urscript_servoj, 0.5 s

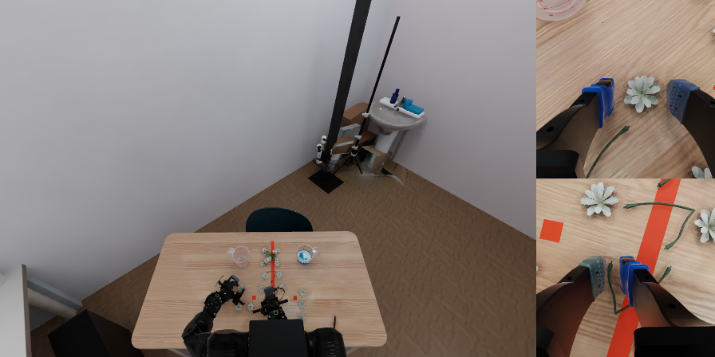R joints 6 6 -43 74 11 -26 -24, 253 28 29, 57 18 -80, 28 -96 -1, 13. L joints -25 -36 52 49 -33 -24 -8, 319 172 28, 58 -46 -67, -62 -78 -1, 45. Camera -94 13 1249, 69 0 -72, -1 -100 -2
servoj([0.0963, 0.1018, -0.7498, 1.2908, 0.1853, -0.4502, -0.4198]) # right
rq_move(220) # right
servoj([-0.4320, -0.6345, 0.9084, 0.8483, -0.5724, -0.4211, -0.1445]) # left
rq_move(134) # left

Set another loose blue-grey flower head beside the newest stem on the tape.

servoj([0.0383, 0.3384, -0.6291, 1.5547, 0.2788, -0.3826, -0.4923]) # right
rq_move(194) # right
servoj([-0.4634, -0.5539, 0.9368, 0.6948, -0.5281, -0.4380, -0.2269]) # left
rq_move(219) # left
